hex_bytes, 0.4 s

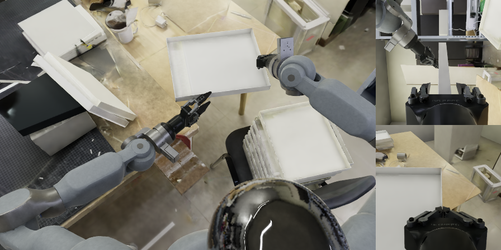R 258 857 751, -11 64 76, 99 0 15, 2. L 70 860 571, 74 0 68, 0 100 0, 57. Camera 1115, 0 88 48, 100 0 0

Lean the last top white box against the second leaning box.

800800800800800800FFF8017FE9097F87FA804730
